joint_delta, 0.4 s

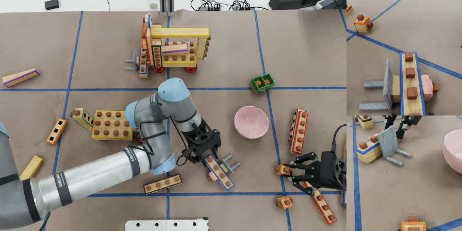R joints 19 -105 90 8 97 12, 269 -409 25, 20 61 -77, 95 -32 0, 32. L joints -26 -153 -47 -136 -143 64, 311 -150 28, -51 -41 -76, -52 84 -11, 46. Camera 186 -21 805, 35 -1 -94, -2 -100 0

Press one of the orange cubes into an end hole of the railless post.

R500500500500500500468 L501620230697598561501
